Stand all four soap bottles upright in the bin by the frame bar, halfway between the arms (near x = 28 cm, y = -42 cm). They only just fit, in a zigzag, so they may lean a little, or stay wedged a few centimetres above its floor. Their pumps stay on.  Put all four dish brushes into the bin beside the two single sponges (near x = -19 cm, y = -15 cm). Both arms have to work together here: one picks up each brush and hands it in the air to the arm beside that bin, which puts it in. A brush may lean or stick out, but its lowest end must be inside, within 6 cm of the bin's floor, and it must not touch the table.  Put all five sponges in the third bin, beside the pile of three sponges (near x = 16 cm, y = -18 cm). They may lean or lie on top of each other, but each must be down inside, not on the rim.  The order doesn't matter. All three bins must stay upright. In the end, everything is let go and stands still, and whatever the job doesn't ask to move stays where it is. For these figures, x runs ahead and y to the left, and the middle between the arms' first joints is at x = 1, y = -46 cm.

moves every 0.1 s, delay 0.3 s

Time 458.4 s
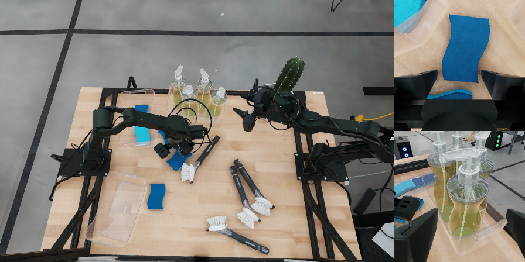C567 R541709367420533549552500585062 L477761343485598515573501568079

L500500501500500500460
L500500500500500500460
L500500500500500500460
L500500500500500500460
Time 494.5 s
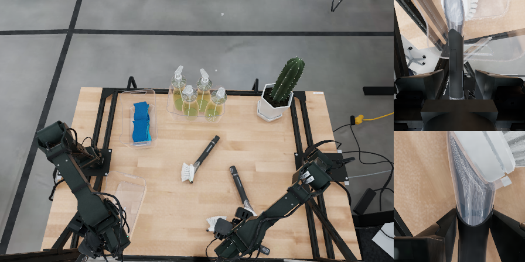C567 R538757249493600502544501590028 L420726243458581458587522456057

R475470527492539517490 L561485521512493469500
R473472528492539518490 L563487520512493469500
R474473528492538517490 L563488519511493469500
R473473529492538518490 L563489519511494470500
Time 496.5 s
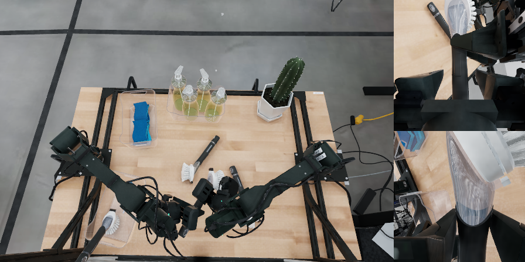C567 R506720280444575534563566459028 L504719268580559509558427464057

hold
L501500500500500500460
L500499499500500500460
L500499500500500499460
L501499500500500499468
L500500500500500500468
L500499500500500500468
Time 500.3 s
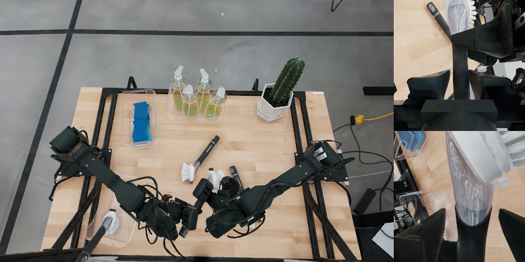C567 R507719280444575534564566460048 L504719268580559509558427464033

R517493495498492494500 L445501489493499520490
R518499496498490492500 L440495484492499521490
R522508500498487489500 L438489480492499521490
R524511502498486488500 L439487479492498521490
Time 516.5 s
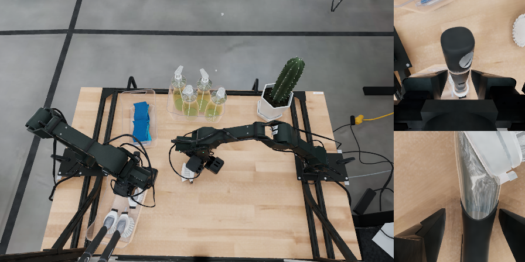C567 R509762322495600495418499558048 L446731302502599512597501474042

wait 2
R500500499500500499460
R500500500500500499460
R500499500500500500465
R500500500500500501474
R500500500500500501474
R500499500500500500474
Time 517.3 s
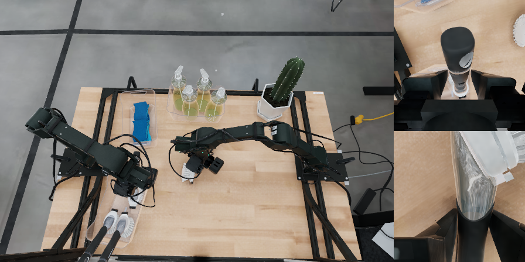C567 R509762322496600495418500558027 L446731302502599512597501474042

hold
hold
hold
hold
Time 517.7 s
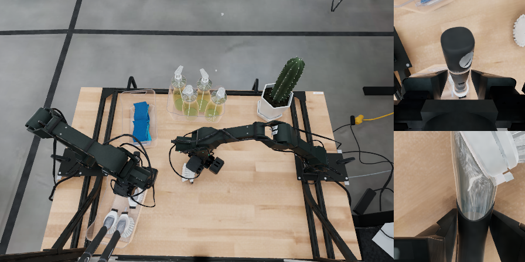C567 R509762322496600495418499558027 L446731302502599512597501474042

R500489500 L500492499500500500516
R501480501 L499485498500500500516
R500471498496513500490 L502476496501498497510
R501469494492525499490 L505470495501495494500
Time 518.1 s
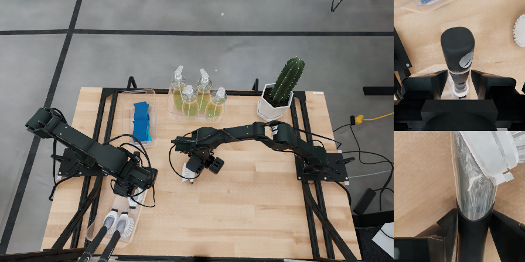C567 R509762322495600495418499558027 L446731301502599512597501474045

R501470489488537499490 L516471492503491488500
R501472487486542499490 L527475488504488484500
R501474484485545498490 L540481484505485479500
R501475483484545498490 L547484482506483477500
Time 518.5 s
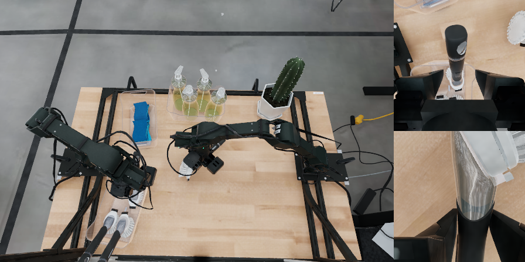C567 R509750320494599488438506579027 L448720299509599514598494480058

R501476482484545498490 L552487481506483477500
R501477482484545498490 L552489482505483478500
R501477482484544497490 L553490482505484478500
R501476482484544498490 L553491482505484477500
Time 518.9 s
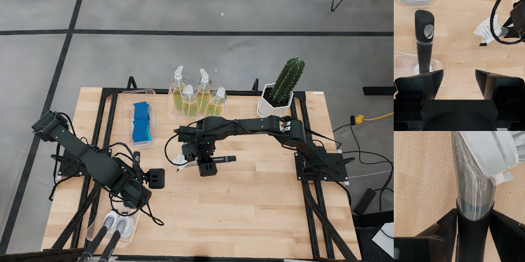C567 R509741314487596477490522597027 L463714293531592525595469497058

R501477482484544498490 L553492483505484477500
R501477482484544497490 L553493484505483477500
R501478484485540498490 L550495490505484478500
R501481486487536498490 L547498495505485479500
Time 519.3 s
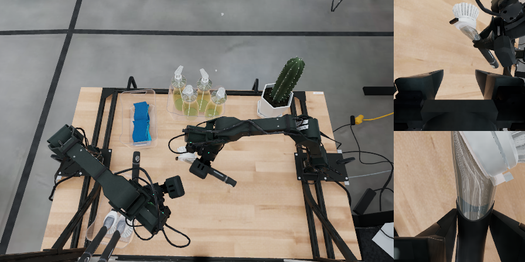C567 R508731306473592471549539578027 L484711285551576540579440513058

R501486489490528498490 L540505504504488484500
R501488492491523499490 L533510511504491487500
R500492496495513500490 L523511514502495493500
R500495497497507500490 L516511513
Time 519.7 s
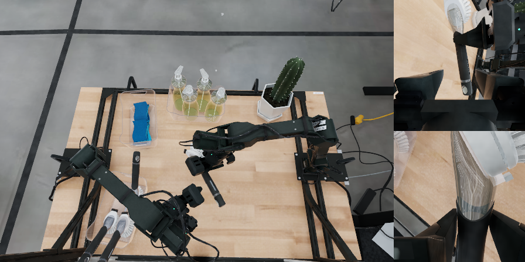C567 R508723300461588474582546534027 L504711281560556557555419522058

R500497500499503500490 L511509511
L510507509
L505503504
L501501501
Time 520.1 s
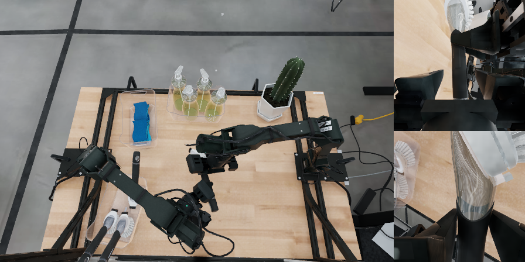C567 R508720298457587476587547516027 L513716287561549562546414523058

hold
hold
hold
hold
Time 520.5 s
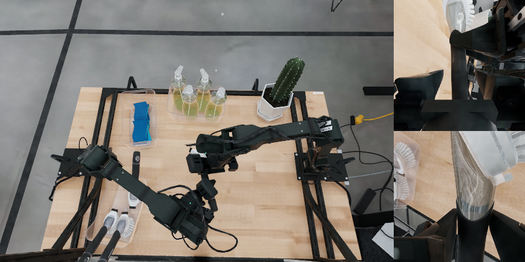C567 R508720298457587476587547516027 L514717288561549562546414523058

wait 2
L500500500500500500460
L500501500500500500460
L500500501500500500460
L500500501500500500473
L500501500500500500473
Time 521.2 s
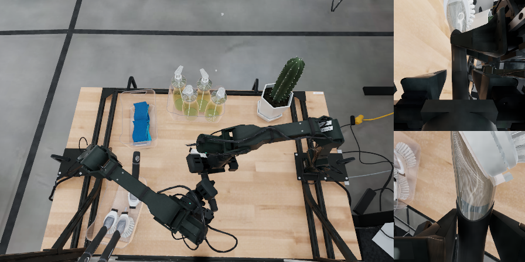C567 R508720298457587476587547516027 L515717288561549562546414523037

L500500500500500500473
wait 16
R500500500500500500522
R500500500500500500522
R500500500500500500519
hold
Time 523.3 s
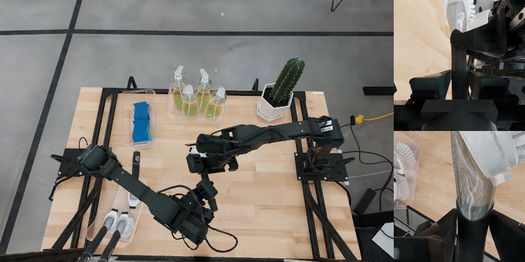C567 R508720298457587476587547516029 L515717288561549562546414523028

hold
hold
hold
R500499500
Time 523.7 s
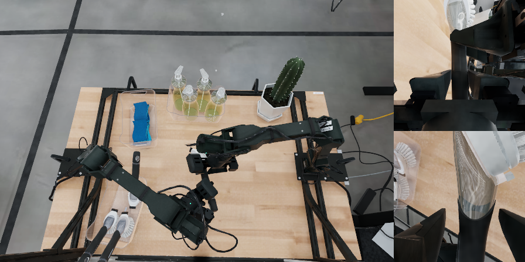C567 R508720298457587476587547516048 L515717288561549562546414523028

R502498501
R504492502 L495507498498498499490
R506489503 L490514495495496499490
R509486504501498501500 L481511492484489496490
R510486504502495501500 L474506491474482493490
R511490503505490502500 L466493489466476491490
R512495502508486503500 L462484488464474491490
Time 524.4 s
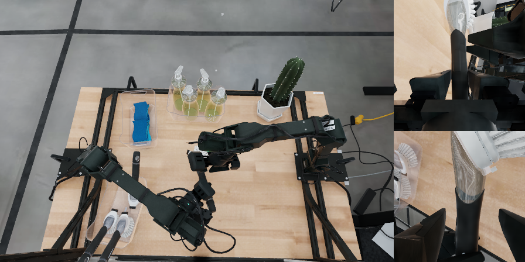C567 R510716300457587476586547516048 L511720286559553561542416534028

R515500503510482505500 L458475490463473491490
R517502502511480506500 L456472491464473491490
R519507501513478506500 L451473494464472492490
R520507501513477506500 L445475497465472492490
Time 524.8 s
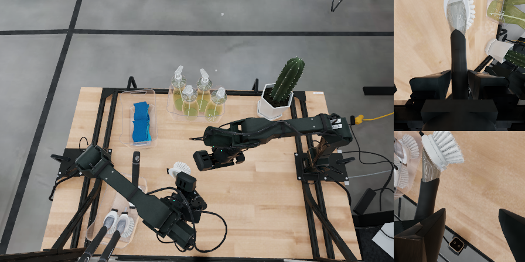C567 R514713301457587476581549532048 L499715283548571552515435575028

R520508501513476506500 L440486508470473494490
R519508502513476507500 L438497516476475496490
R518509500512478506500 L438508522481477498490
R517508501511480506500 L439513523484478497490
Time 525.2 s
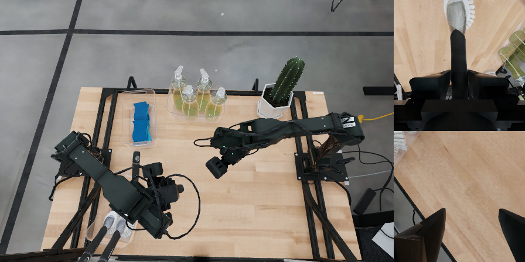C567 R522715301457587477562547563048 L479703282542585531474478594028

R516508500510482505500 L442519526486479497490
R514507501509484504500 L444522528487479497490
R511505500507486503500 L451529527487479497490
R510504501506488503500 L457534526488479497490
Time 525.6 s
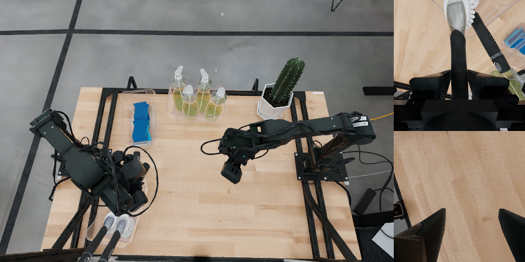C567 R529718302457587477535540585048 L454705291539590521445504583028

R508504500505491502500 L474536519491484497490
R506503500504493502500 L487536512494490498490
R504502500502496501500 L496530506498496499490
R502501500 L499523503
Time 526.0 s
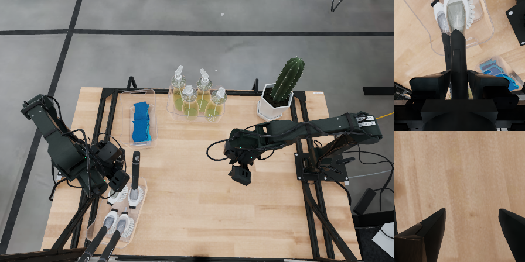C567 R534720302457587477517533593048 L436717302538591517424520562028

L500518502
L500515501
L500509501
L499505500
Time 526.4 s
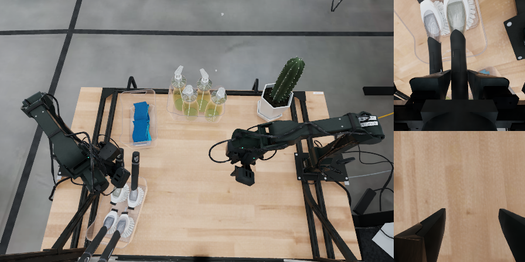C567 R535720302457587477512531594048 L433727305538591517421523557028

L499502499
L499502499
L499502500
L499502499
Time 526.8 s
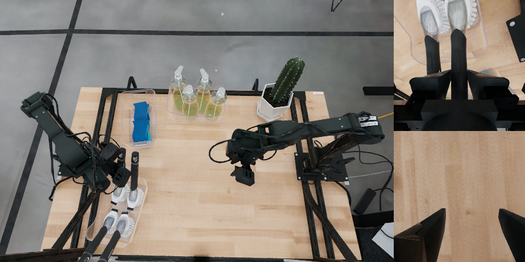C567 R535720302457587477512531594048 L434730306540590517421524557028

hold
L499502499
L499502499
L499502500
hold
L499502499
L499502499
L499502499
L499502500
hold
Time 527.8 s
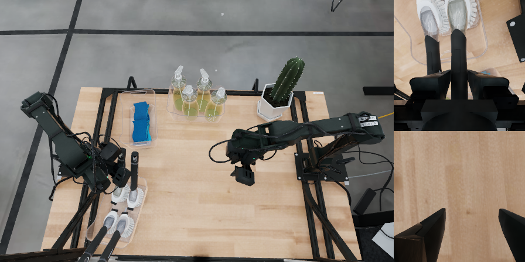C567 R535720302457587477512531594048 L434730306540590517421524557028

L499502499499500501515
L499502499499500501515
L499502499499500501513
hold
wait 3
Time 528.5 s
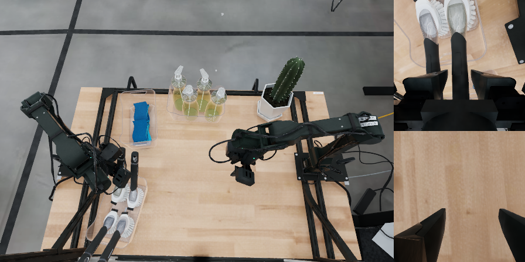C567 R535720302457587477512531594048 L433731305538591516421523556041

L499497499
L497494500
L494484497
L491477496
L499474495
L507475496
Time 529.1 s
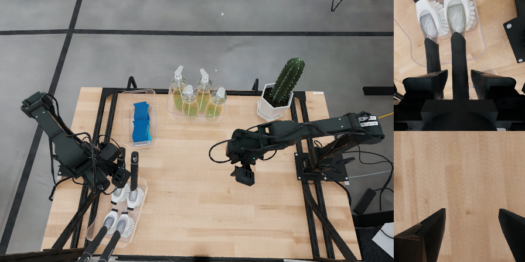C567 R535720302457587477512531594048 L433728304538591515421523557041

L513473495
L515471494
L512477495
L508483496
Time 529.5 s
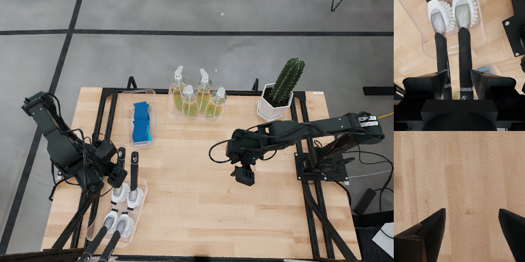C567 R535720302457587477512531594048 L434717303538591516421523557041

L503492498
L501497499
hold
hold
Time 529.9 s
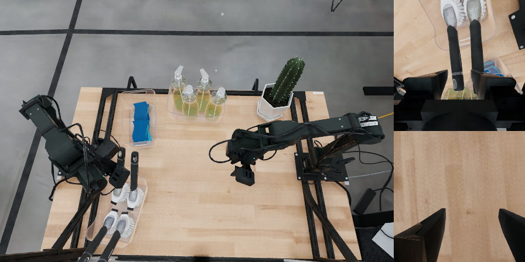C567 R535720302457587477512531594048 L438710301538591516421523557041

hold
hold
hold
hold
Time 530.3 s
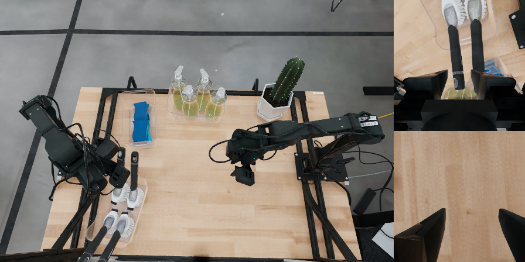C567 R535720302457587477512531594048 L438710301538591516421523557041

hold
hold
hold
hold
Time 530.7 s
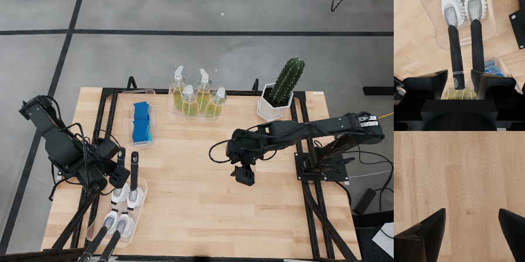C567 R535720302457587477512531594048 L438710301538591516421523557041

hold
hold
hold
hold
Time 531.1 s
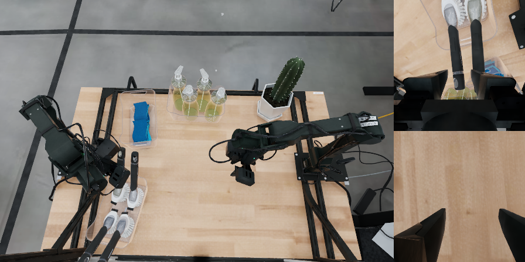C567 R535720302457587477512531594048 L438710301538591516421523557041

done
